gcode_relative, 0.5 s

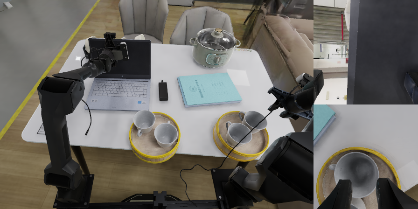R 228 -431 205, 38 -5 -92, -59 -78 -20, 24. L 608 225 193, 98 -6 -21, -21 -4 -98, 87. Camera -134 1 695, 60 0 -80, 3 -100 2

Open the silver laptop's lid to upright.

T1 G91 G1 X0.0 Y0.0 Z0.0 A0.0 B0.0 C0.0 S24.3
T2 G91 G1 X-59.7 Y3.7 Z-2.0 A0.1 B0.6 C-0.1 S87.5
